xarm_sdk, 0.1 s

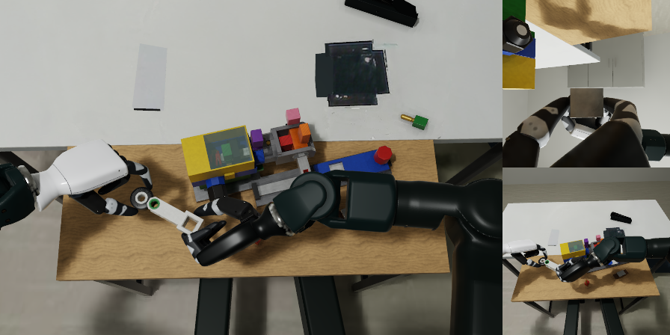R 337 139 184, 37 79 -48, -91 42 0, 31, tips 8 70 188, 24 122 187, 7 87 132, -14 98 127, -34 112 121. L 379 222 182, -30 -66 -69, 90 -44 4, 37, tips 10 98 185, 0 140 196, 15 94 146, 37 102 140, 57 114 131. Camera 180 39 1017, 29 0 -96, 1 -100 0
right.set_servo_cartesian([336.9, 139.0, 184.0, -179.7, 61.2, -114.7])
right.set_gripper_position(271)
right.move_thumb(8.1, 70.4, 188.3)
right.move_index(24.0, 121.6, 186.5)
right.move_middle(7.1, 87.2, 131.7)
right.move_ring(-14.5, 98.1, 126.9)
right.move_little(-33.8, 112.1, 120.9)
left.set_servo_cartesian([379.1, 221.6, 182.2, 176.8, 46.2, 61.5])
left.set_gripper_position(316)
left.move_thumb(10.1, 97.8, 185.1)
left.move_index(0.1, 140.3, 195.8)
left.move_middle(15.2, 94.1, 146.0)
left.move_ring(37.0, 101.9, 139.6)
left.move_little(57.1, 113.6, 131.4)

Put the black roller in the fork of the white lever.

right.set_servo_cartesian([337.0, 138.9, 183.8, -179.5, 61.2, -114.6])
right.set_gripper_position(0)
right.move_thumb(8.2, 70.3, 188.3)
right.move_index(24.0, 121.4, 186.5)
right.move_ring(-14.4, 98.2, 126.8)
left.set_servo_cartesian([377.2, 217.5, 183.2, 176.4, 46.3, 61.0])
left.set_gripper_position(0)
left.move_thumb(10.0, 97.8, 185.2)
left.move_index(0.2, 140.0, 195.8)
